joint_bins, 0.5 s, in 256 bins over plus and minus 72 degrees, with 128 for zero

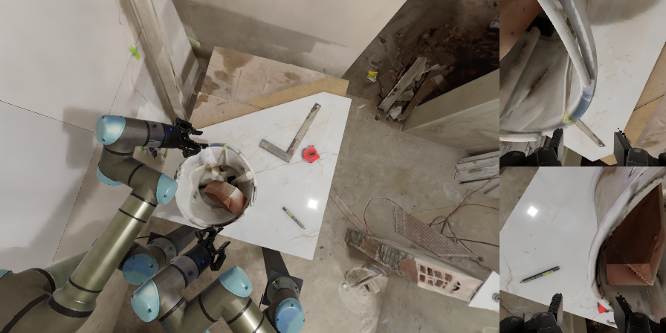R joints 146 -99 103 -91 -124 110, 244 24 345, 43 -35 -83, 76 64 13, 50. L joints 79 -91 105 -129 -120 31, 546 200 340, 26 -55 -79, 76 62 -18, 50. Camera 440 -18 1139, 8 3 -100, 29 -96 -1

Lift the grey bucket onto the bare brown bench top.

130 135 123 129 128 136 146 137 129 125 143 120 156 145
